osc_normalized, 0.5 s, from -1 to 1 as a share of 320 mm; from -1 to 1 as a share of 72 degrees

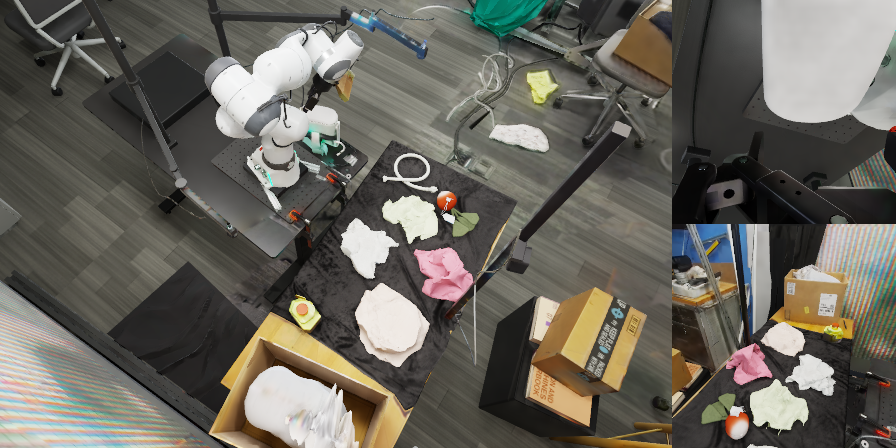R -48 204 255, -38 -34 -86, 52 -85 11, 88. Camera 800 -582 1508, -30 34 -89, 75 67 0

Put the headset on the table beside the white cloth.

[0.079, 0.089, -0.063, -0.142, -0.083, -0.031, -1.00]
